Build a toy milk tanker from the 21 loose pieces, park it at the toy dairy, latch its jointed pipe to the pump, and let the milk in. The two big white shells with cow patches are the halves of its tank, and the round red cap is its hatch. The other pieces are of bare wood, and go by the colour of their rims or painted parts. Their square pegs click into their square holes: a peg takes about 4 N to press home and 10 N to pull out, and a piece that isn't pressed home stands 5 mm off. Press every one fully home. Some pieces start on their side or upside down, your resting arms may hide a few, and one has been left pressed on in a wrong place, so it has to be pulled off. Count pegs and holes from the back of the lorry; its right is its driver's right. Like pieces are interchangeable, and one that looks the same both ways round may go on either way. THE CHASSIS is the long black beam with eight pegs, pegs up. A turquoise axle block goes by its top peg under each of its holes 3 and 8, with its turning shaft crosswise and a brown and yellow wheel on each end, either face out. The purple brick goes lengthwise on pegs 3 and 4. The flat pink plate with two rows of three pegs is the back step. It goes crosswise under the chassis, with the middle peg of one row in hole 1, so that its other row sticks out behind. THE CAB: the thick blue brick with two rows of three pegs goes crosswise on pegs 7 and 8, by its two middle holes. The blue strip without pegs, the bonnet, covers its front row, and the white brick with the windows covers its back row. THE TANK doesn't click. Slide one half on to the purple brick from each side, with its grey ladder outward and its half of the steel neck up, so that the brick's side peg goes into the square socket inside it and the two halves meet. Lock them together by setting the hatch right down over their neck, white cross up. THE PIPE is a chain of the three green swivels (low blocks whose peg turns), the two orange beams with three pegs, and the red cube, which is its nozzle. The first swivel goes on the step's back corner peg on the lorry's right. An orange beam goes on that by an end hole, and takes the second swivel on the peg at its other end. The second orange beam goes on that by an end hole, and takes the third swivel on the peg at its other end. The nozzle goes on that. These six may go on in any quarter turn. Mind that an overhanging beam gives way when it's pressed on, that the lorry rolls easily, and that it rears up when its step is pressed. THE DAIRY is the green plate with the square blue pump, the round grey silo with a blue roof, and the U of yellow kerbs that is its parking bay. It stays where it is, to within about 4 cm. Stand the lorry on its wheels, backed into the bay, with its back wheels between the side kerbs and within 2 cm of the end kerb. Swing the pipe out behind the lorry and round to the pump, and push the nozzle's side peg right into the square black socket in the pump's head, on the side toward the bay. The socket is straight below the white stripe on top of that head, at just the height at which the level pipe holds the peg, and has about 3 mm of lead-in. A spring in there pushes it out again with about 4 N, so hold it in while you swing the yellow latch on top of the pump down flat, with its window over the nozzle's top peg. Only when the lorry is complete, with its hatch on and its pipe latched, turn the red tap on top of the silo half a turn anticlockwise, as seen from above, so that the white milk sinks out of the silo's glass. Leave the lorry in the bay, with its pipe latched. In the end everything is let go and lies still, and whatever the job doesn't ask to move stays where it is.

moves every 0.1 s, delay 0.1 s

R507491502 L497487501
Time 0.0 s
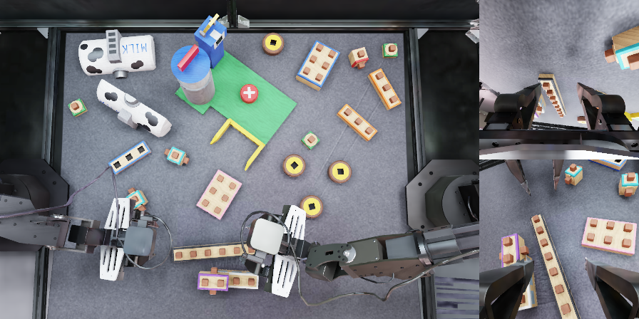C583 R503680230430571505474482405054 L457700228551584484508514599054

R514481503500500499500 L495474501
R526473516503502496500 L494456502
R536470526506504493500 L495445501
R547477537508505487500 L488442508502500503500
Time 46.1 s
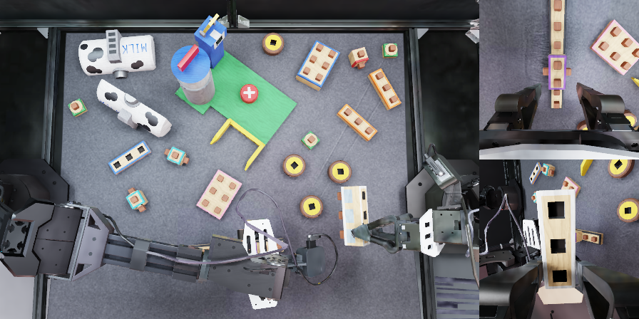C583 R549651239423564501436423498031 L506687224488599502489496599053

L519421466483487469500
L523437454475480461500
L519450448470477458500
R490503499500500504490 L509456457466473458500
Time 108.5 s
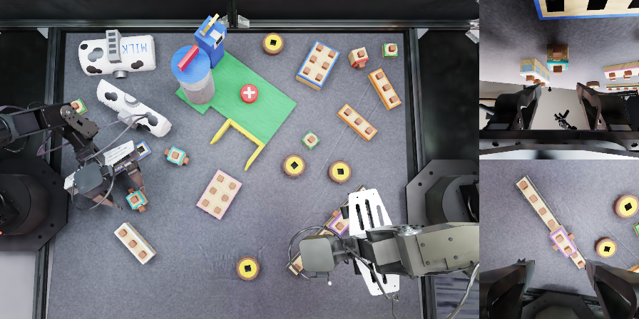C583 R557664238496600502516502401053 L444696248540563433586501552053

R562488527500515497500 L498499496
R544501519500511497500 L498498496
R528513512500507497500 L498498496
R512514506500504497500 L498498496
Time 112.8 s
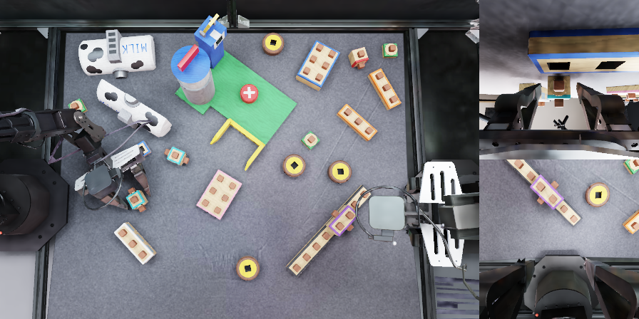C583 R575663245498600501501501400053 L444708248540563433585501552053

R499503501 L498499497
R499503501 L498499496
R499503501 L498499498
R499502500 L498499497
R499502501 L497500497
R499502500 L497499497
R499502501 L498499497
R499503501 L498498497
R499503501 L498499497499501500460
R500503501 L497499497499501500460
R499503501 L497499497499500500460
R499503501 L499498497499500500470
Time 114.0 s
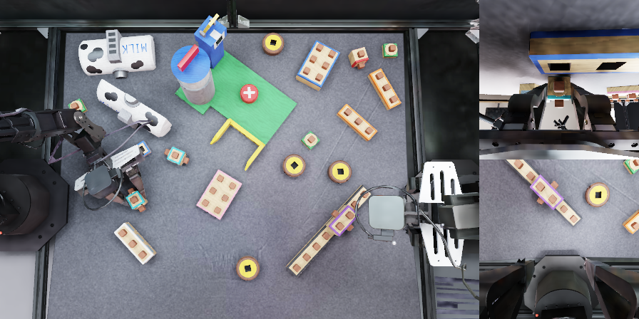C583 R575663245498600501501501400053 L444708248540563433585501552031

R499502501 L498499498499500500470
R500503501 L498499497499500500470
R500503500 L499498497
R499503501 L498498497
R500503500 L498499497
R499503501 L499499498
R499502500 L498498498
R500502501 L498499497
R499502501 L498498497
R500503500 L499498497
R500503501 L499498497
R499503501 L498499497
R499502501 L498498497
R500502501 L498498497
R499502500 L498498497
R500503501 L498499497
R500503501 L498486497
R500503500 L498474497
R499502501 L500457497501502499490
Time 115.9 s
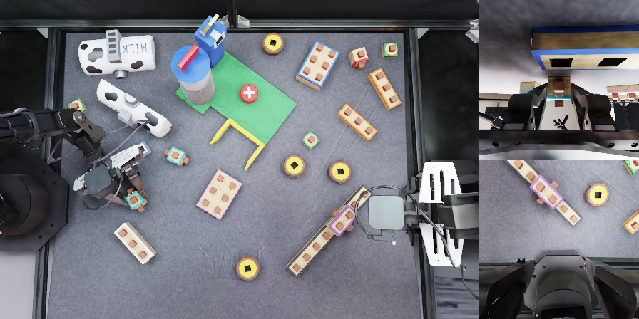C583 R575663245498600501501501400053 L443705248540563433585502553031

R499503501 L500448496502503499490
R499502501 L512451492514517501490
R499503500 L522460486525530504490
R499502500 L534473480534540503490
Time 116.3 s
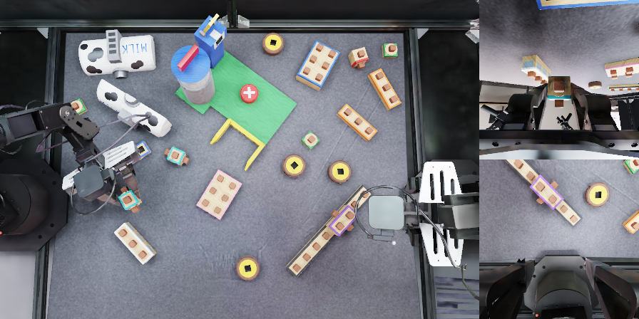C583 R575663245498600501501501400053 L446691247526573437592500539031

R499502501 L540484480538543501490
R500503500 L547490481540543496490
R500502501 L553491482540543492490
R499502501 L559491479538543486490
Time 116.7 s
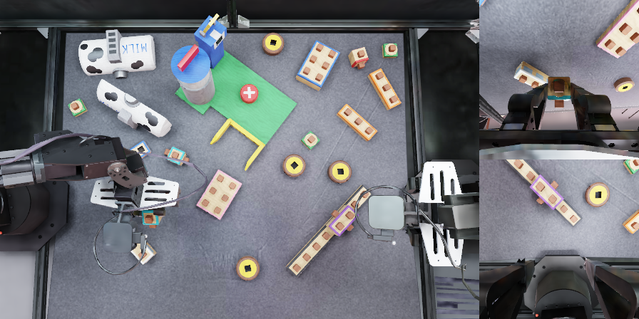C583 R575663245498600501501501400053 L460688241500596471599495484031

R499502501 L563489476537543482490
R500502501 L566488469534543478490
R500503501 L568487463532544474490
R499502501 L567487454527544471490
